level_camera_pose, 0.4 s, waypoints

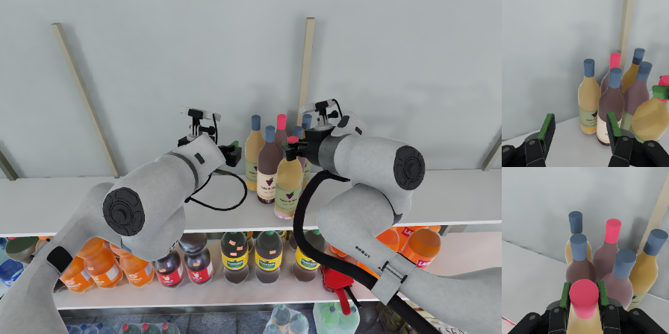R 104 421 595, -42 42 80, 89 0 46, 29. L -75 385 552, 31 29 91, 95 1 -32, 60. Camera 710, -1 64 77, 100 1 0
R526605399458542580589500546029 L481596388531529591595501468060

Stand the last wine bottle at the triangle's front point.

R524607401458543580589500546000
